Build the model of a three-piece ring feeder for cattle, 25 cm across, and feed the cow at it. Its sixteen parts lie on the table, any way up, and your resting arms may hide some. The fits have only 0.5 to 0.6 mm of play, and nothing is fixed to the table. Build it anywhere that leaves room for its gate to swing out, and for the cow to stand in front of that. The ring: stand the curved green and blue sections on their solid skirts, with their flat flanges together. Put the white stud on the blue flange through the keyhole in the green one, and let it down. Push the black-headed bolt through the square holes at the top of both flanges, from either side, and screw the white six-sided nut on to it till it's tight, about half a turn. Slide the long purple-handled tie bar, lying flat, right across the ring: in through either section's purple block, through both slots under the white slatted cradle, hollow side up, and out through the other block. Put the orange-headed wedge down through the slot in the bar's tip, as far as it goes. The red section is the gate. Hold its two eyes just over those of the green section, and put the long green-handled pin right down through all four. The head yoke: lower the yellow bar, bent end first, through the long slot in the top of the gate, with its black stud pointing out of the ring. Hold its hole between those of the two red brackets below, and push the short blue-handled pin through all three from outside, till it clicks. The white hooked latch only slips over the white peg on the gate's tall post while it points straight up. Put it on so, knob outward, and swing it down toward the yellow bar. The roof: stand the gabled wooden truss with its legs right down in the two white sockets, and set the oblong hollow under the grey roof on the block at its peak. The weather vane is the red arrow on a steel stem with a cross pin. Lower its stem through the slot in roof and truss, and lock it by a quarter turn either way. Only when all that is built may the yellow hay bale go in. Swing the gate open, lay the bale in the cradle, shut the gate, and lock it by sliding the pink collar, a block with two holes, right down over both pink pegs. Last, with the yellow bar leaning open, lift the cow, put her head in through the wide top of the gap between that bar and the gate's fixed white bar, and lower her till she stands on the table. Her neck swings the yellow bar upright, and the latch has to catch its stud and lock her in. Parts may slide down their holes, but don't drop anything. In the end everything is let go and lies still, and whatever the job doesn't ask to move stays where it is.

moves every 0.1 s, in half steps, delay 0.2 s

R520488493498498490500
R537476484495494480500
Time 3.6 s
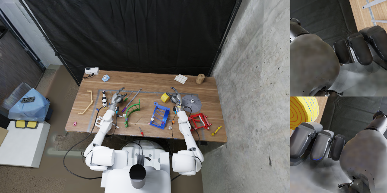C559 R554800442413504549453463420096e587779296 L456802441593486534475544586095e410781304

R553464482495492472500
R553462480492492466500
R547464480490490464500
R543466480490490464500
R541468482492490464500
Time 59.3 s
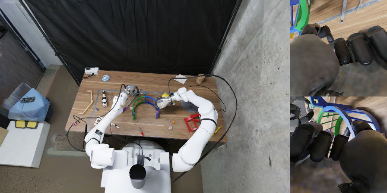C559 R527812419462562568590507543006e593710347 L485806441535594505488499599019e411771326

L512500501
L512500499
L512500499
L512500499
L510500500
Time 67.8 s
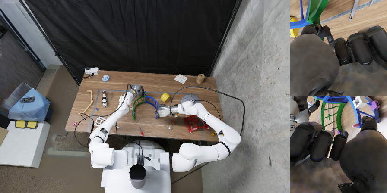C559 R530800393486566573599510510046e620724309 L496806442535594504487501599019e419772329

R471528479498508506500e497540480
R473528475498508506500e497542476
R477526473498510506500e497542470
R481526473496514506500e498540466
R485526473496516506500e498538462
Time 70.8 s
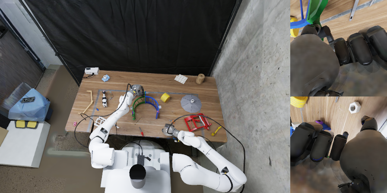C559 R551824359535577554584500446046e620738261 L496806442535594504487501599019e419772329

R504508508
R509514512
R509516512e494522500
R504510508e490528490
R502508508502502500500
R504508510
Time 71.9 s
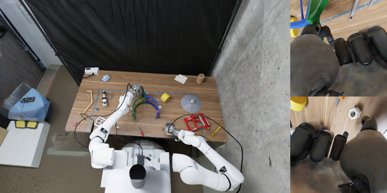C559 R554829363536576555584500445046e619742262 L496806442535594504487501599019e419772329

hold
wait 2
R504514510
R509528520498496500500
R513532523
R513528521e493522516
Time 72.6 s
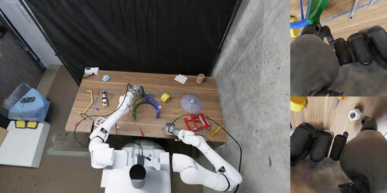C559 R554832364534577554584500446046e618745263 L496806442535594504487501599019e419772329

R509520514e490524504
R505516512
R505512512
R504512510
R502510506
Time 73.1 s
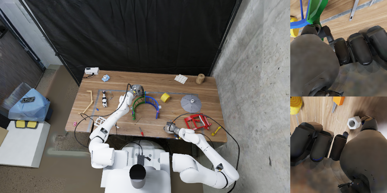C559 R557837368535576554585500447046e617748266 L496806442535594504487501599019e419772329

R504510506
R504510508
R504510508
R502506504500500500460
R500502500500498500460
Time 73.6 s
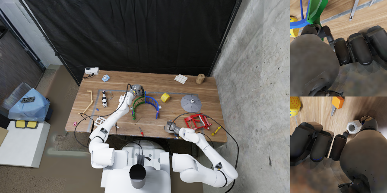C559 R558839370535576554585500447046e616749268 L496806442535594504487501599019e419772329

R500500500500498500480
R500500500500500500480
R502500500500500500480
hold
hold
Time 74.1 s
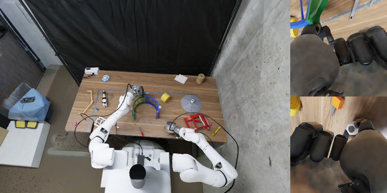C559 R558840370534577555585500447023e617749269 L496806442535594504487501599019e419772329

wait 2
R504472504500502502490
R510442508498502504490
R537430530495506512490
R562432549489510523490
R557446567489514525490e504500540
R534452579491514522490e496518554
R509468558493510518490
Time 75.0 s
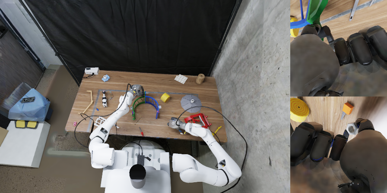C559 R565826377525585546581508441023e619745273 L496806442535594504487501599019e419772329

R495474558491510520490
R483476561487512527490
R490482548493508518490
R484482547493508518490
R472480551487510527490
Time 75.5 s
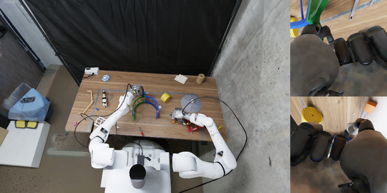C559 R565819390512592537572518433023e617749286 L496806442535594504487501599019e419772329

R471476563485514531490
R471476565485514531490
R471478561485514533490
R471478561485514533490
R471480559485514531490
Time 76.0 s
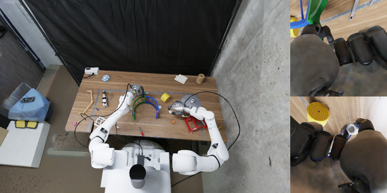C559 R557814403489596524558526423023e611755299 L496806442535594504487501599019e419772329

R469480557485512531490
R469480557485512531490
R471480559485514531490
R467480560485514533490
R465480558483512533490
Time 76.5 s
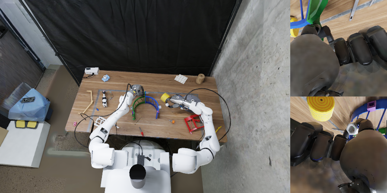C559 R550808418465592514540529413023e602759313 L496806442535594504487501599019e419772329

R459482558483512531490
R457482560485514531490
R448486554485514531490
R444490551485512529490
R457494534491506518490
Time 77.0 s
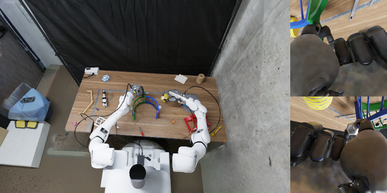C559 R541804432441580508520525405023e591760326 L496806442535594504487501599019e419772329

R453498528491506518490
R443498531489508523490
R445500525491506518490
R453500520495506512490e466508512
R459500520496506510490
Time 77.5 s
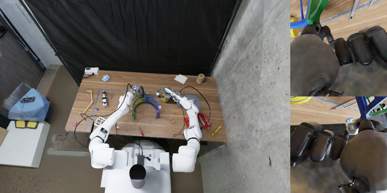C559 R528804439428569506510519402023e580761333 L496806442535594504487501599019e419772329

R461500514497504512490
R468502511496504510490
R480498509
R482500505
R484504503
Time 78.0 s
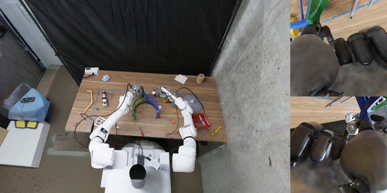C559 R521805442423564507505516401023e574762335 L496806442535594504487501599019e419772329

R480504503
R482502503
R482502503500498502490
R482502501
R486502503e492498504
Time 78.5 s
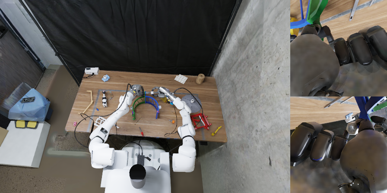C559 R518806443423563507504516401023e571761337 L496806442535594504487501599019e419772329

R492498502e500504496
R494510494498496494490e502506494
R490512490498496496490e500510492
R494502496e498510492
R496498498
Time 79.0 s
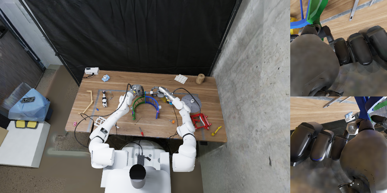C559 R516807443423563506504515401023e570759339 L496806442535594504487501599019e419772329

R498496500
hold
hold
hold
hold
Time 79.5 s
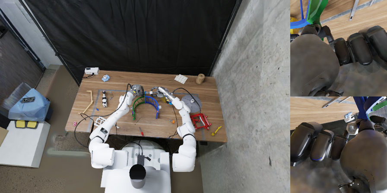C559 R516807443422563506504515401023e570760338 L496806442535594504487501599019e419772329

Re492502500
Re492500502
R504488508502504504490
R504496504
R498508496
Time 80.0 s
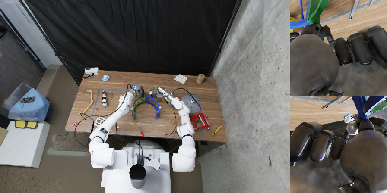C559 R516806444422562507504516401023e570760338 L496806442535594504487501599019e419772329

R498508494e494496504
R498504498
R502492506
hold
hold
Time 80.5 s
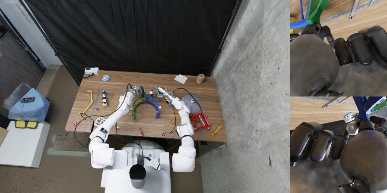C559 R516806443422563507504516401023e570761338 L496806442535594504487501599019e419772329

R500504498
hold
hold
hold
hold
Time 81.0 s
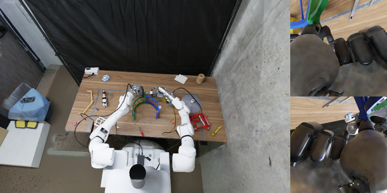C559 R516806443423563507504516401023e570761337 L496806442535594504487501599018e419772329

hold
R494500496
R490498494498500498490
R486498495
R486496497
R490498498
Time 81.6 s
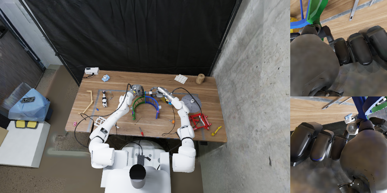C559 R514807443423564506504515401023e571765334 L496806442535594504487501599018e419772329

R490498500
R488498501
R488498501
R490498500
R488500501
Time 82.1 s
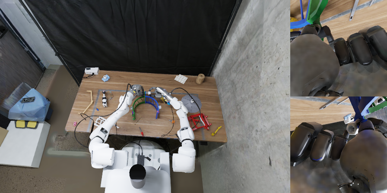C559 R511806442423564506505515401023e571767331 L496806442535594504487501599018e419772329

R492500500
R496500500
R496500498
hold
hold
hold
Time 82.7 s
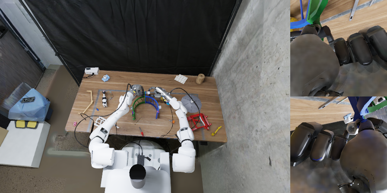C559 R510806443423564507504515401023e570768331 L496806442535594504487501599018e419772329

hold
R492500498
R488500497502500500490
R484498497
R484498495
R490500496
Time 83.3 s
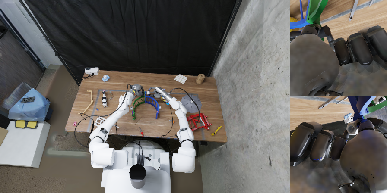C559 R509806443423564507503516401023e570768330 L496806442535594504487501599018e418772329

R494500496e496496506
R494500496
R494500496e496494508
R496500496e496494508
R496500496e496494508
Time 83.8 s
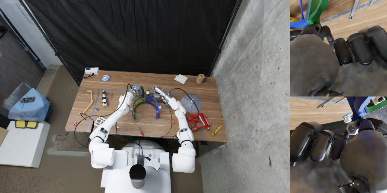C559 R508806443423564508503516401023e570769329 L496806442535594504487501599018e418772329

R496500496e496494508
R496500498e496494508
R496500498e496494508
R496500498
R496500498
R496500498
R496500498
R496500498486498501490
R496500498472498499490
R498500496466498498490
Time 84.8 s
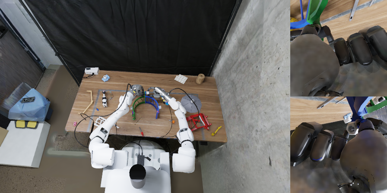C559 R508806443423564505504512401023e570769329 L496806442535594504487501599018e418772329

R500498496464500498490
R500498496464500500490
R500500496464500500490
R498500498464498498490
R498500498464498498490
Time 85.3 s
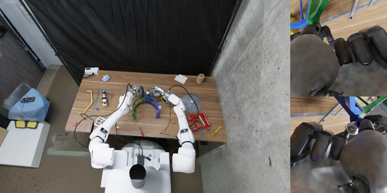C559 R508806442424563485504480402023e571769329 L496806442535594504487501599018e418772329

R498500498464500500490
R498500498462500500490
R498500498462500498490
R498500498462500498490
R498500498462500500490
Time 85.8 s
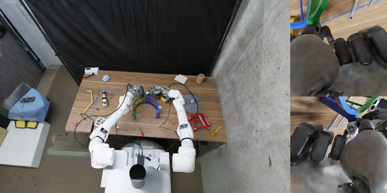C559 R508806442425556465503450413023e569762336 L496806442535594504487501599018e418772329

R498500498460500500490
R500500498460500500490
R500500498462500498490
R500500498476500499490
R500498498490500498490e481460521
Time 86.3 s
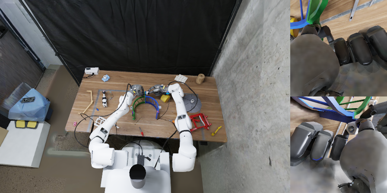C559 R508806442425543449503426433023e564749347 L496806442535594504487501599018e418772329

hold
hold
hold
hold
hold
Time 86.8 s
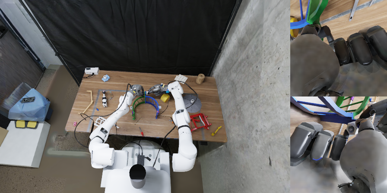C559 R508806442426542448502423436023e560741352 L496806442535594504487501599018e419772329

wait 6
R500500496496502502521
R500500496496502502521
R500500496498500502516
R504500504
R504498506
R502498506
R502498504
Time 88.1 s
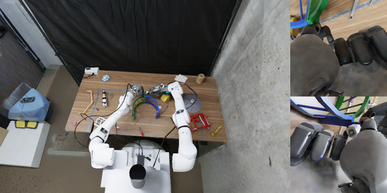C559 R507807441425540447503422437038e561743351 L496806442535594504487501599018e419772329

R498498502516502501500
R496500500530502501500
R498508490538500500500e547608424
R499514486536498502500
R502510492536500502500
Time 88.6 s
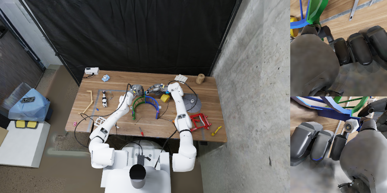C559 R507805443425549456502435424038e566753344 L496806442535594504487501599018e419772329

R504508496534500502500
R502508494534500500500
R502510496534500500500
R502510496536500500500
R504510496536500500500
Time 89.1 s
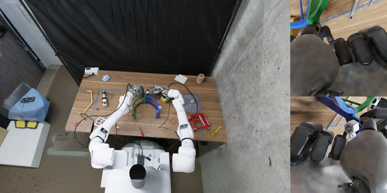C559 R507805443424559473503462407038e571766332 L496806442535594504487501599018e419772329

R504510496534500500500
R504512496534500500500
R504514496534500500500
R502514496532500501500
R502514496532498501500
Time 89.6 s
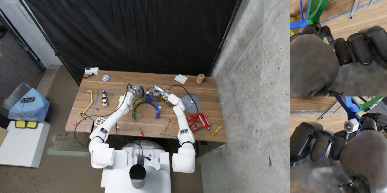C559 R507805443424564495503496400038e572770327 L496806442535594504487501599018e419772329

R500512496532498501500
R500508498518500501460
R498508498504500500460
R498508498500498500480
R498506498500498500480
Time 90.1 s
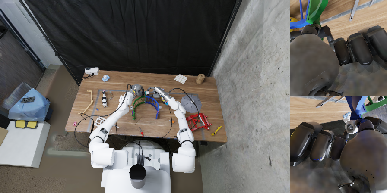C559 R507806443423563508503516401023e570769329 L496806441535594503487501599018e419772329

R498506498498500498480e496502498
R498506498
R500506496
R500506496
R500506498
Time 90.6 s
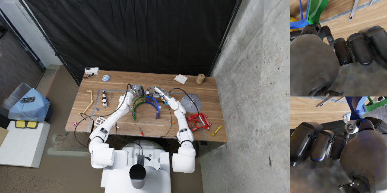C559 R507806443423564508503516401023e570769329 L496806442535594504487501599018e419772329

R500506498
R500506498
R500504498
R500504498
R500504498
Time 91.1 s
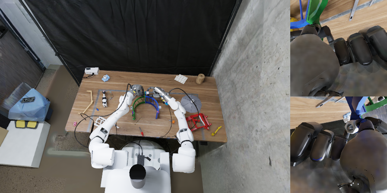C559 R507806443423564508503516401023e570769329 L496806442535594504487501599018e419772329

R500504498
R500504498
R500504498
R500504498
R500504498
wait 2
R500502498486500501490
R500502498470500499490
R500502496464500498490
R500502496464500498490
R500502496464500500490
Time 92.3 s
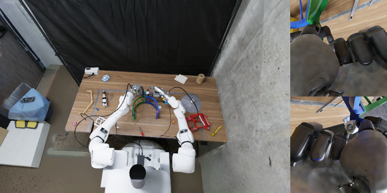C559 R507806443423564497503499400023e570770328 L496806442535594504487501599018e419772329

R500502496464500500490
R498502496464498498490
R498502496464498498490
R498502496462498500490
R498502496462498500490
